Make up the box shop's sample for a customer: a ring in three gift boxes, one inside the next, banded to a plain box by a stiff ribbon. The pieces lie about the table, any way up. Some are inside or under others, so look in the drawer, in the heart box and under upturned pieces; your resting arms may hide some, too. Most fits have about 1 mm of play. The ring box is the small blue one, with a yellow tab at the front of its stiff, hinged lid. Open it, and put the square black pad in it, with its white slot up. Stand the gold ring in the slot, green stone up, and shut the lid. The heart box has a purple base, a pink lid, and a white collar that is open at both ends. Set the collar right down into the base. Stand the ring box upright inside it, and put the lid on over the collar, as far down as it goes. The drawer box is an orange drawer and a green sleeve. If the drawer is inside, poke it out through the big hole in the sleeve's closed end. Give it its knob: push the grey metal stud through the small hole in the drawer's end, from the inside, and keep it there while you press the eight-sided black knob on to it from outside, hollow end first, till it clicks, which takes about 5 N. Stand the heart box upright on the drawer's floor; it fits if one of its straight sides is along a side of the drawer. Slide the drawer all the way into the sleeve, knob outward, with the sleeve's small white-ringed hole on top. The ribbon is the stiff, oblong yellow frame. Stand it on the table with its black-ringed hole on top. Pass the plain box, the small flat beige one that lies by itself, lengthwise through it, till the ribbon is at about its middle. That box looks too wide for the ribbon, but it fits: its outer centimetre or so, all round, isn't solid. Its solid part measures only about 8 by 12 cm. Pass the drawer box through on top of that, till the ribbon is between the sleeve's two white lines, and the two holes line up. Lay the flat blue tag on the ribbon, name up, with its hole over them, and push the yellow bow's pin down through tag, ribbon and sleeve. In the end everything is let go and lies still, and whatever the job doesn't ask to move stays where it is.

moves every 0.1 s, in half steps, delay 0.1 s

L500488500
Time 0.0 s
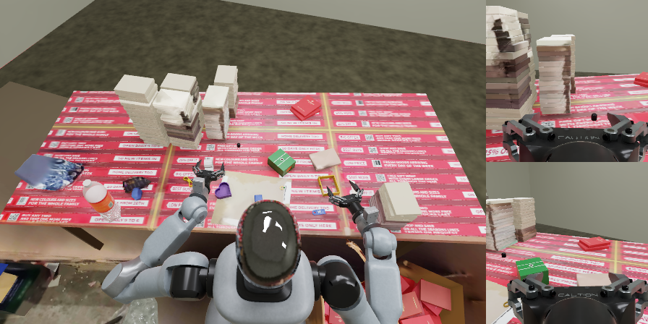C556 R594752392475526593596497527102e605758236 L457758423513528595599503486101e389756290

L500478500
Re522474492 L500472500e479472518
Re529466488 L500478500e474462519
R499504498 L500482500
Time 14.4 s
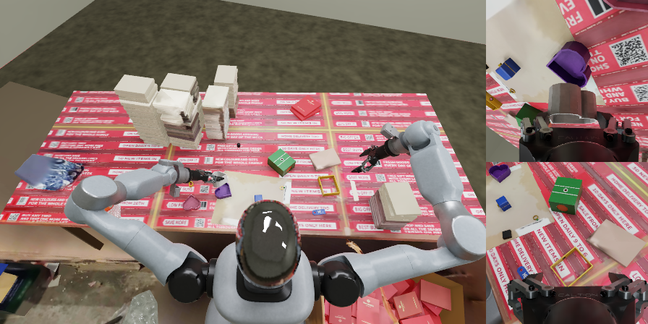C556 R614744408458589518553508584102e644684305 L466772416569563536433536565070e389666329

L511502482525528505490
L511500485525528505490
L510502487525526505490
L510500487525526505490
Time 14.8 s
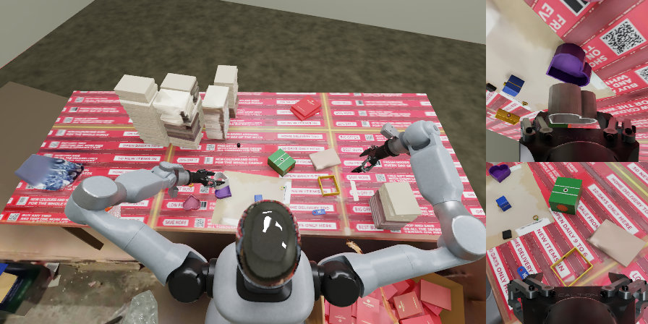C556 R614744408458589518553508584102e644684305 L468772413573560533445522580070e389667329

L511502485524528506490
L510504487524528506490e510498515
L511506488525528505490
L510508487522526505490
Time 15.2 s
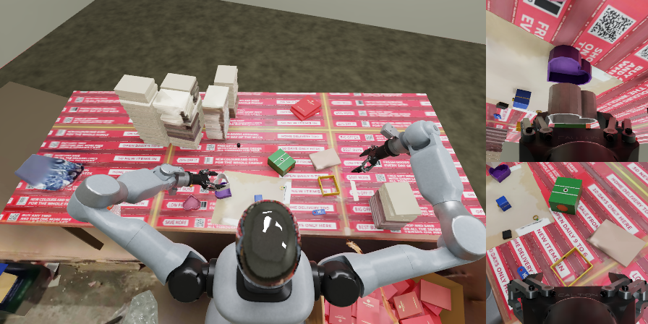C556 R614744408458589518553508584102e644684305 L471773409577558528462504593070e389668331

L505512493515518503490
L504512499510510502490
L502514499507506502490
L504510499e488520495
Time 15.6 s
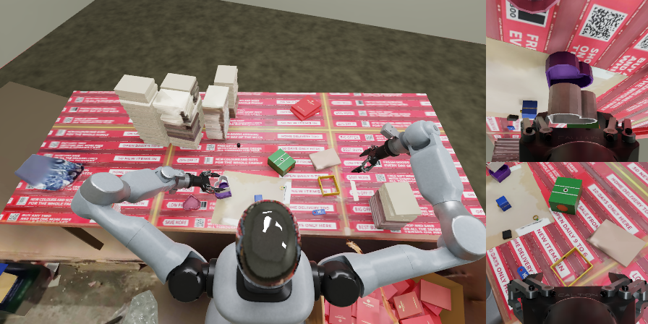C556 R614744408458589518553508584102e644684305 L472776407578557525473494596070e390669333

L501510502e484526493
L500510503
L500510503
L500504500
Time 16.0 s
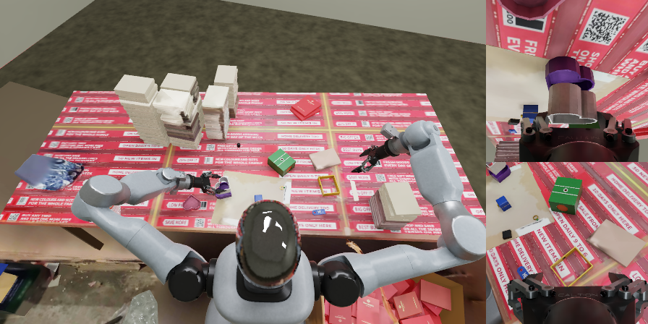C556 R614744408458589518553508584102e644684305 L472778407578557525474493596070e388672333

Le495506497
hold
hold
hold
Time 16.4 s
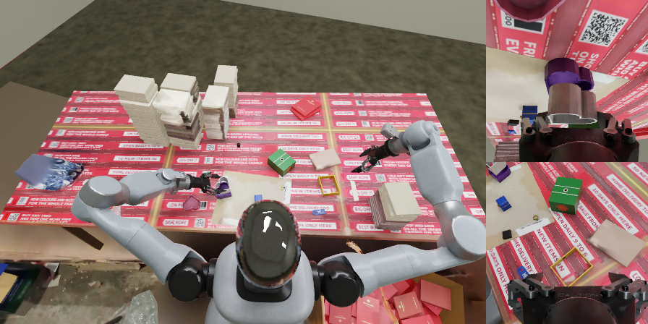C556 R614744408458589518553508584102e644684305 L472778407578557525474493596070e388673333

hold
L499510498
L499518498
L498516501
L500506503
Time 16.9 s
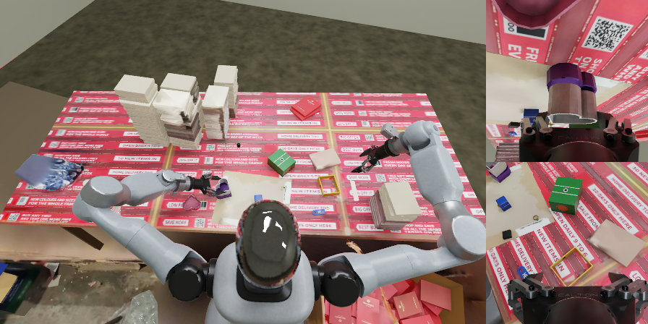C556 R614744408458589518553508584102e644684305 L472781406578557525474493596070e388675333

L500504503e492514497
L504504502e489516493
L507502499
L507500499
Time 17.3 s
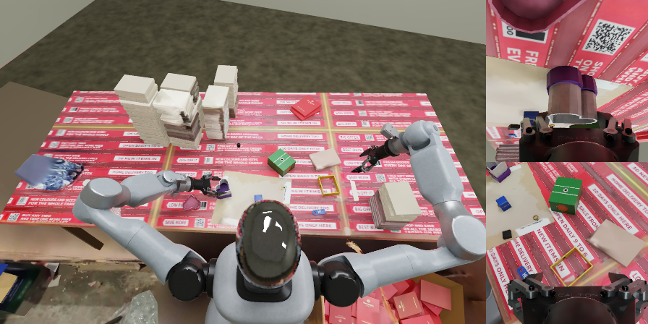C556 R614744408458589518553508584102e644684305 L472782406578557525474493596070e387677333

L506504498
L503506497
L503506497
L503506500
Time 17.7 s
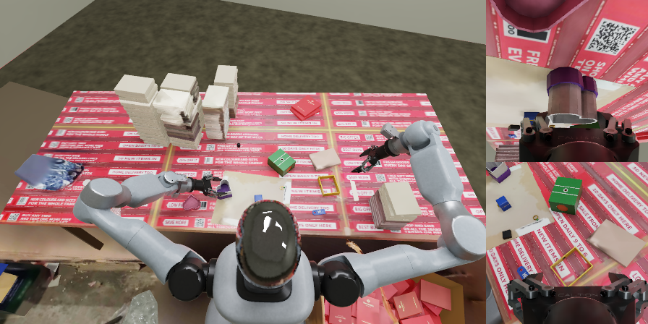C556 R614744408458589518553508584102e644684305 L473783406578557525474493596070e387677333

L503506500e495514497
Le493512495
hold
hold
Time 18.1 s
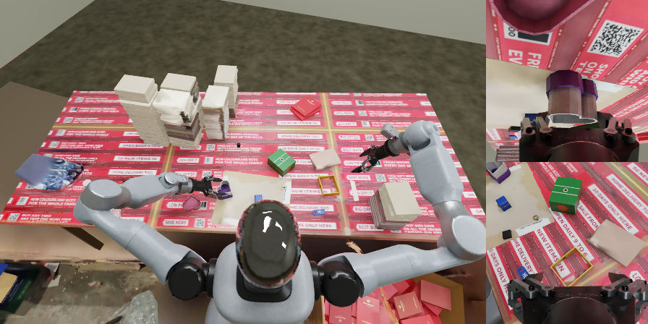C556 R614744408458589518553508584102e644684305 L473784405579557525474493596070e386679333

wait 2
L498506501497500497490
L498510501494500492490
L495514504494500490490
L495514507495500491490
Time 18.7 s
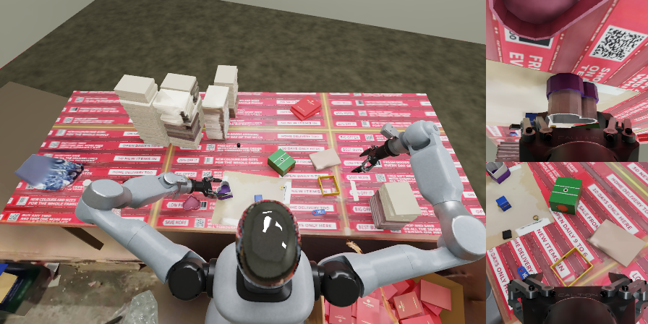C556 R614744408458589518553508584102e644684305 L473785405581554523474497597070e386681334

L494514505495500491490
L498506504e492524497
L497504503e491516492
L498502501
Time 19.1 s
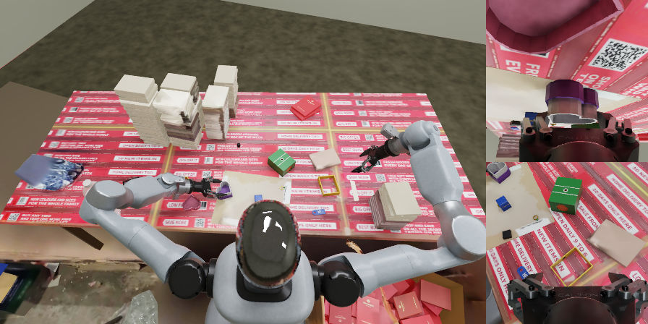C556 R614744408458589518553508584102e644684305 L472787406583551522475500597070e386685336

hold
hold
R496486501501502502460 L502502499
R491472502503502503460 L505500496
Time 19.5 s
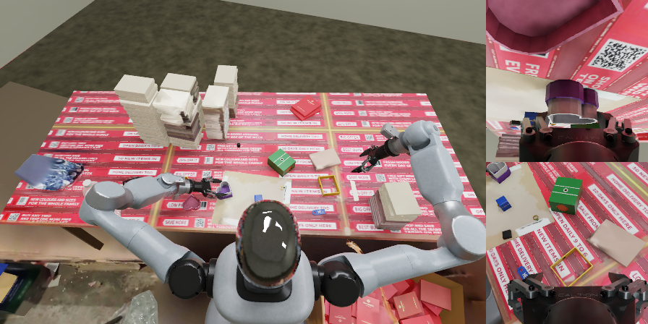C556 R614743408458589518554509584093e643684304 L472787406583551522475500597070e385686335

R480448507505502506460 L511500491500496500490
R472434511508502506460e495470494 L514500486e486506480
R472434511508502506460e493464495 L516500481498496501490e486508480
R466444513510504505460 L519500482
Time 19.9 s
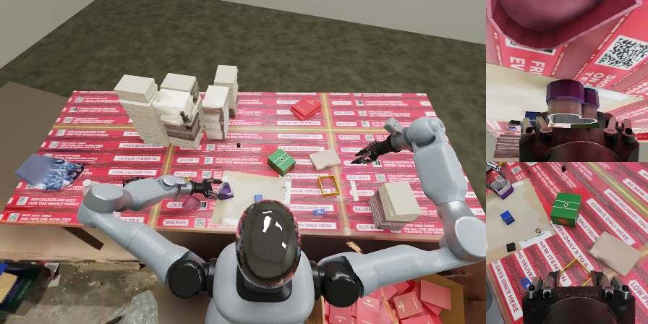C556 R609732409454586523555508583034e643682303 L474787405582551525471500596070e384686333

R455448518512506511466 L525500476499496498490
R450452516512504511480 L523500478
R445472518514506514494e504502480 L522500476500496500490
R432486521519508516500e508512475 L525500476500494500490
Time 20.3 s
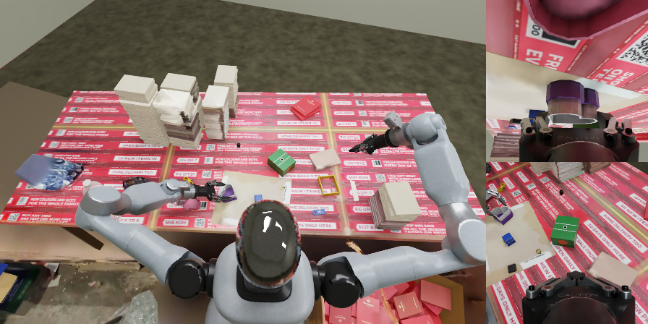C556 R601724413449580531558505581000e643681301 L478787402582551527469500595070e383686331

R441502514514506514500 L523500475
R439518512513504512500 L522500476498496501490
R441534517514506514500 L522500479498494501490
R438542511513504515500 L523500475499496498490
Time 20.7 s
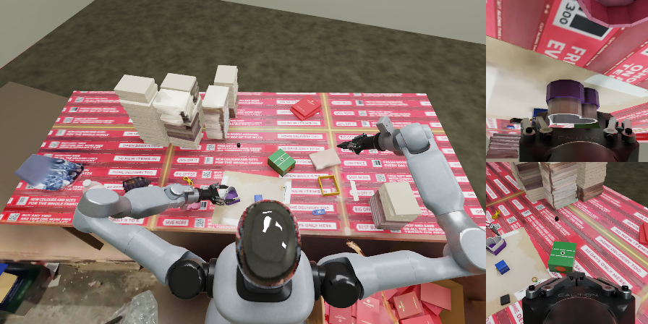C556 R590724418443570544563502578000e645685297 L482787399580551530465500594070e382686329

R444550508510504512500 L522500476499496498490
R448556510511504509500e502510490 L522500479500494500490
R450562509509504511500e500506494 L525498476
R456564506509504511500 L522500476499496498490
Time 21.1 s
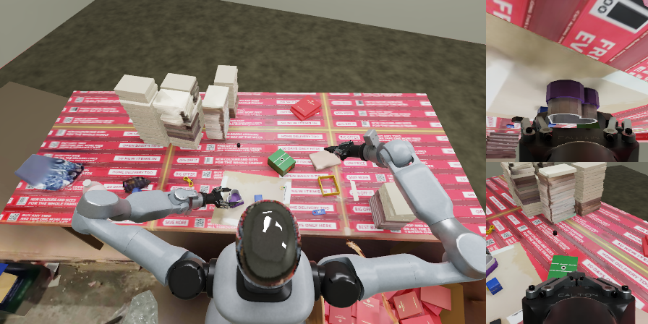C556 R580734421440560553566501575000e646689294 L486787395579551533461500592070e382686329

R460568505508504509500 L520500480
R461572504505504509500 L520500480500496500490
R473546499 L512500487
R476548499503500503500 L509500489
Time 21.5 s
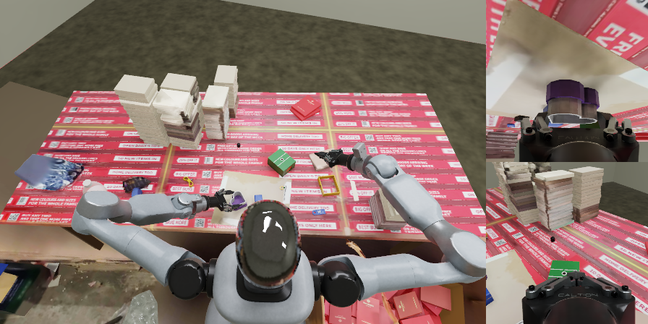C556 R573746423438552558569501573000e646691295 L490787392578551536458500591070e381687328

R472554508508502506500 L503500495
R467578502504502507500 L505500493
R467578502504502507500 L505500496
R469576503505502506500
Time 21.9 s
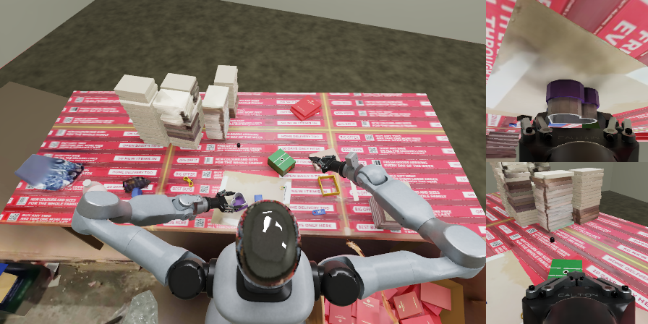C556 R568756426437546562570500571000e646691300 L491787391578551536458500591070e381687328

R472580501502502506500
R483552499
R487552500500502503500
R485558507505502503500
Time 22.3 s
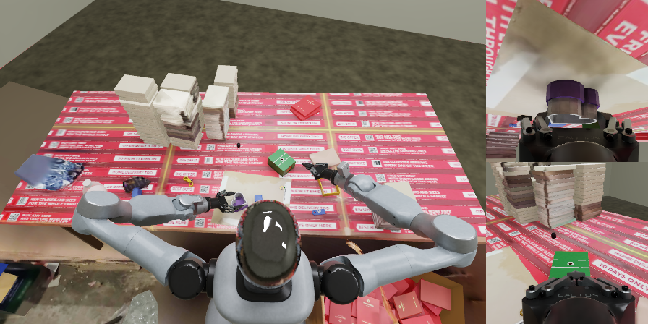C556 R563768426436542565571500570000e644691308 L491787391578551536458500591070e381687328

R480582501503500503500
R484578500501502502500
R487568500500502503500
R489554499
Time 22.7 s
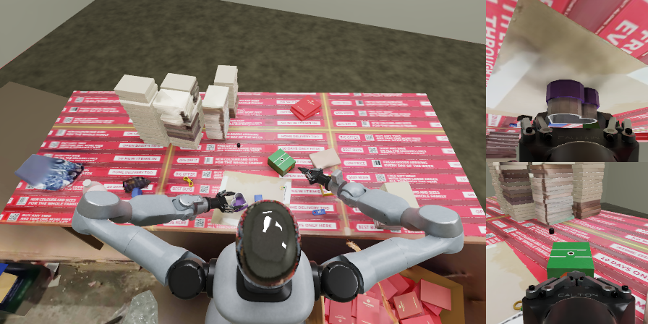C556 R559782427436537567572500569000e641694318 L491787391578551536458500591070e381687329

R494544502501502502500
R494534502
R494522500
R494516502
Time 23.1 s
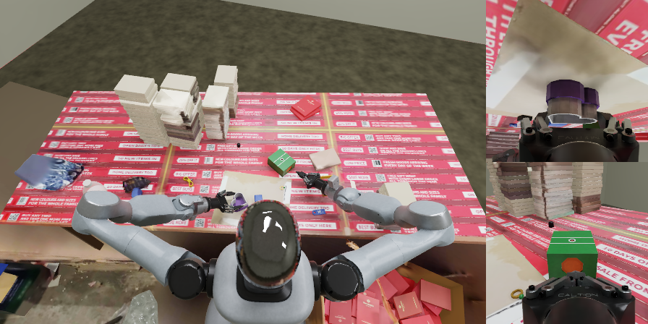C556 R559788428436536568573500569000e639697322 L491787391578551536458500591070e381687329

R494514502
R493516501
R494514502501500502500
R494514502
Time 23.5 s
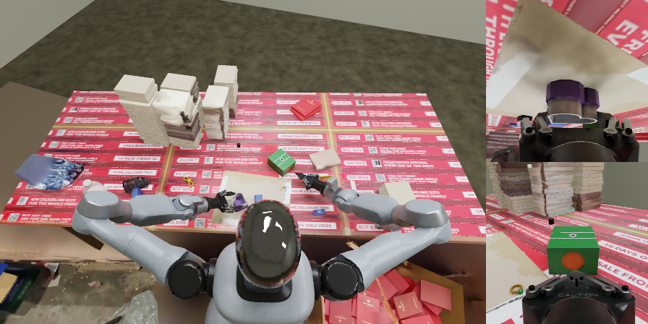C556 R558791428436536568573500569000e638698324 L491787391578551536458500591070e381687329

R496518501
R496512501e500516500
R496504501e502514496
hold
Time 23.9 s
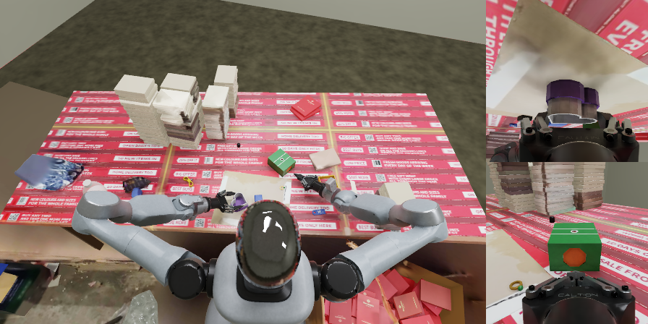C556 R557794428436536568573500569000e638700325 L491787391578551536458500591070e381687329

hold
hold
hold
L500500500500498500516
L500500500500498500516
